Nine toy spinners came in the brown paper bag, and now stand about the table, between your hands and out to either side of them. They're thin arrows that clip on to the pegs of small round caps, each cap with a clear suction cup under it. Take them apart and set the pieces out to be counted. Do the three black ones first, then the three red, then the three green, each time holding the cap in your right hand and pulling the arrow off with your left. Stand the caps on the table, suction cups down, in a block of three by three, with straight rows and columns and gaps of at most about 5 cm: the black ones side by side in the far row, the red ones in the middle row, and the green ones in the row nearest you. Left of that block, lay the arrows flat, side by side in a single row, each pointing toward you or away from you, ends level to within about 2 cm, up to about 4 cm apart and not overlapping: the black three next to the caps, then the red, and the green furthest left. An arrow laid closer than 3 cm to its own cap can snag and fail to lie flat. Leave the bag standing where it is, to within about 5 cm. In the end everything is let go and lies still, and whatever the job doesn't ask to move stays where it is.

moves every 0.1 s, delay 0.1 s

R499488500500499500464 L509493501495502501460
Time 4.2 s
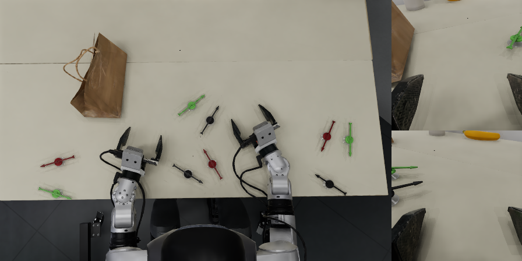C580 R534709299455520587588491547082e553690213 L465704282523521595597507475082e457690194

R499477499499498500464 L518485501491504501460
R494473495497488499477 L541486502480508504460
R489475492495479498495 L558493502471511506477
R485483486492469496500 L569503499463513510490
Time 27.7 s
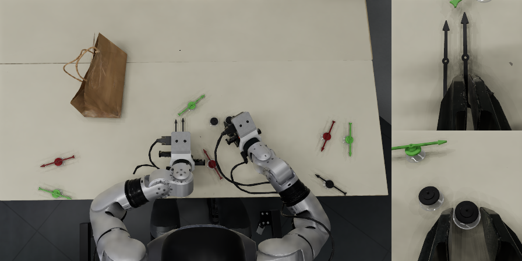C580 R523712294457558569585500553024e567679225 L490712277499576565600500501003e449681233

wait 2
R500500500500500500515 L500500500500500500514
R500500500500500500515 L500500500500500500510
R500500500500500500512 L500500500500500500506
hold
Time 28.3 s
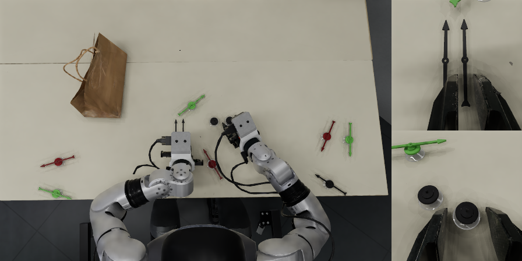C580 R523713294457559569585500553037e567678225 L490712277499576565600500501013e449681233

hold
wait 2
R502487497 L500489497500501500500
R504473494 L500478494
R520469482 L499475494499512500500
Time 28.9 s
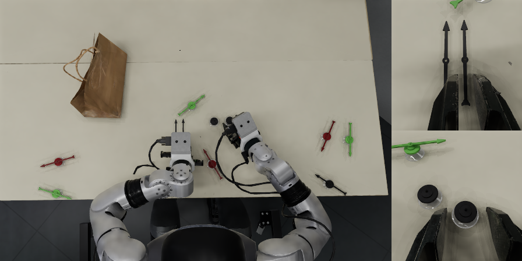C580 R524709293458559569585499553037e570676223 L490708277500575566600500500012e446679234

R534474472 L498482493497520500500e474470510
R551483464 L500491492494532500500e470472497
R554483463503499503500 L501487499497540499500
R559484464505499503500 L497487502498543500500
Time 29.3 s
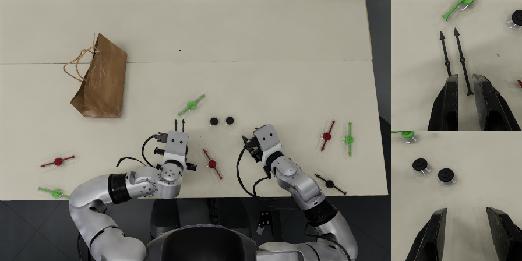C580 R542707279459563566586502551037e578667210 L488703276519577561595501469012e438667237

R561481468507499502500 L498488500497545500500
R565482470508499501500 L497489501497544501500
R569484469508499500500 L493488503499543503500
R570487467506500499500 L491489504500542503500
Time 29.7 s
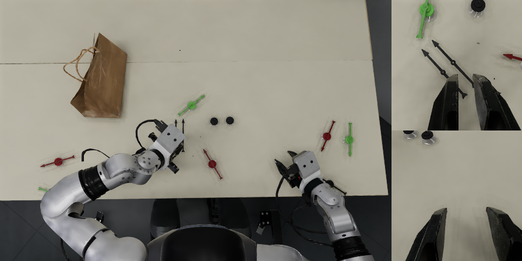C580 R563705265456560567585504552037e580656194 L489699275549579537564496424012e431656236

R572491463504500498500 L489489506500541503500
R565496465503501498500 L489491505500536503500
R558499467 L490492506501531503500
R543506474 L491494505501522502500
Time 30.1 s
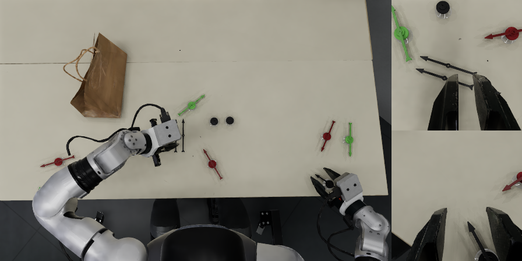C580 R584703253456557569585501553037e579656189 L487696275559580511524495403012e431651238

R532509480 L494495506502515501500
R518509486 L497496505502507500500
R509506489497502500500 L498495505
R504502493 L499495506
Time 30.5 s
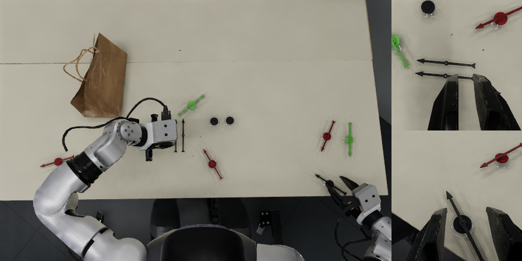C580 R592705250456556570585500553037e578659191 L486696275560580503510496401012e432650239

R503501496 L499494506
R503500497 L499495506
R503500497 L499495506
R503500498 L499495505
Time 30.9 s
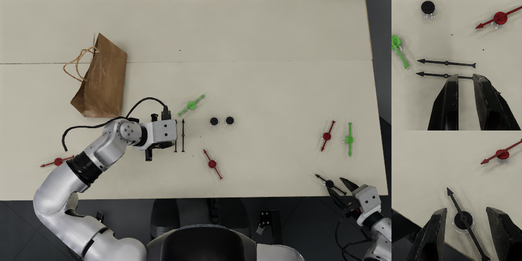C580 R592705249456557569585501553037e578659191 L485696275560580503510496401012e432649239

R502499499 L500496504
L500497502
hold
hold
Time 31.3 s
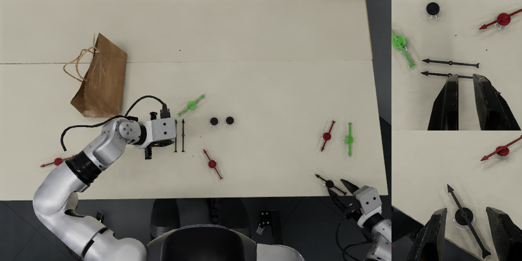C580 R592705249457558570585501552037e578659191 L485695276560580505511497401012e432649239

hold
hold
R498510502501500500517 L500500500500500500522
R496520503501500500517 L500500500500500500522
R495525501499499499510 L500500500500500500513
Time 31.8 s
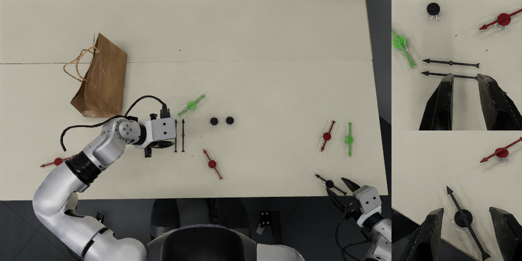C580 R592707251457555571585500552052e578660191 L485695276560580505511498401033e432649239

R496524497
R497516497
R498509497
R498505498
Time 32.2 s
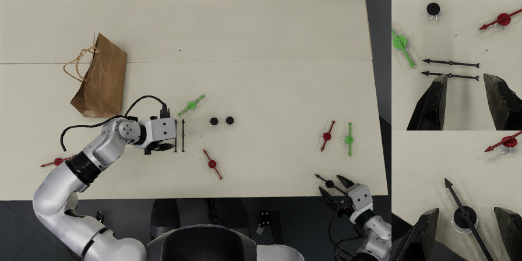C580 R591712250457557570585500552053e577664193 L485695276560580505511498401034e432649239

R498503499
R498503499
R498503499
R499502499
hold
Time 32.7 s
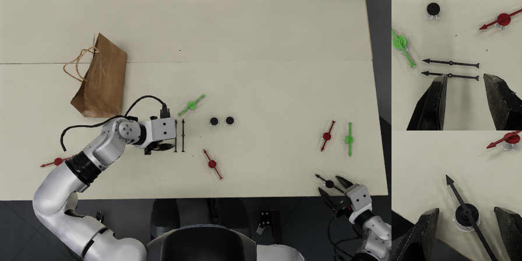C580 R591713250457557569585501553053e577664193 L485695276560580505511498401034e432649239

hold
hold
hold
R500500500500500500460
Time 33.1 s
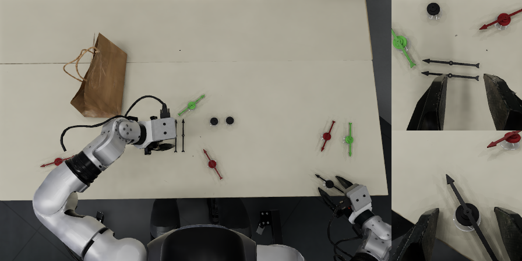C580 R591713250457558569585500553053e577664194 L485695276560580505511498401034e432649239

R500500500500500500460
R500500500500500500460
R499500500500500500477
R500500500500500500477
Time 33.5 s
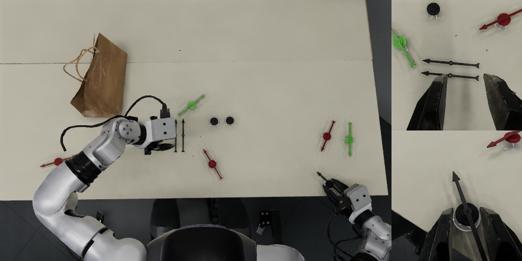C580 R591713250457558569585500553024e577664193 L485695276560580505511498401034e432649239

R499500500500500501477
R499486500
R499473500
R483466509501494500490
R466468520503487500490
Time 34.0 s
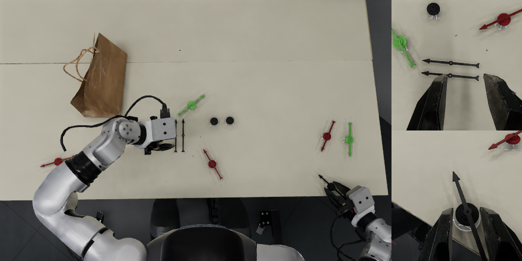C580 R590707249456559567584502554024e578659191 L485695276560580505511498401034e432649239

R444477528503478501490
R432485531502474501490
R424492530501471501490
R422497527500470500490
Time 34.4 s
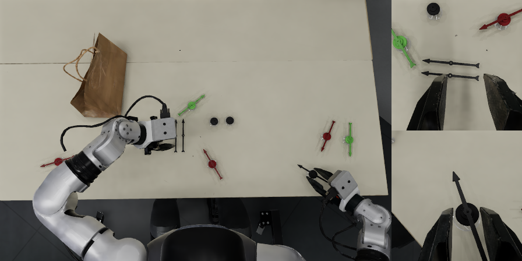C580 R568701259438557553565500576024e581655196 L485695276560580505511498401034e432649239

R422500525499470500490
R423502523498471500490
R424504520496471499490
R425507518495471499490
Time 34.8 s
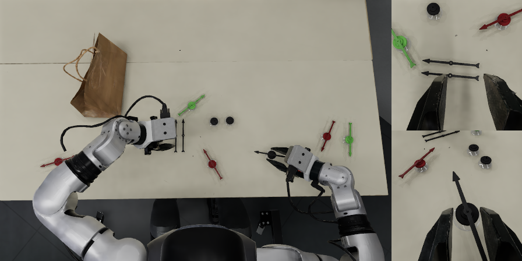C580 R540698270422555530534497594024e580660212 L485695276560580505511498401034e432649239

R427509517494471498490 L511501501
R430509518495471497490 L522503502
R441510515496476496490 L535506503
R450511513497480496490 L540510502
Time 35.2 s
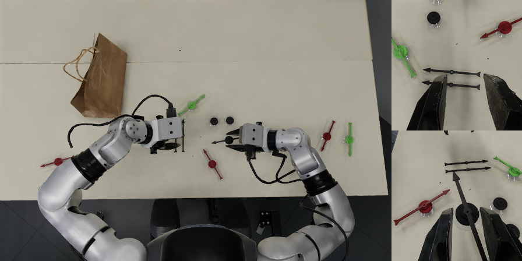C580 R513698277416555500499499600024e571668232 L492695277560579505510499401034e435651242

R466514507498488497490 L531513502
R475514504500494498490 L518514502
R488508501 L507510502
R492499503 L503506500
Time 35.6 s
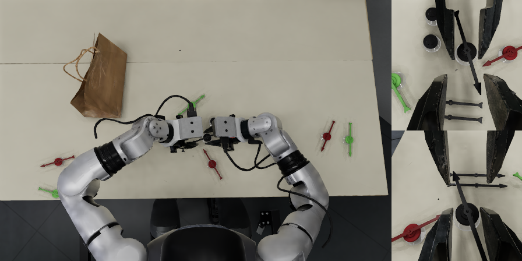C580 R503704277419557489489503599024e563670241 L501699278560580505511498401034e441654247

R497495504 L499503499
R497494504 L500502499
R496493504 L500502499
R496493504 L500502499
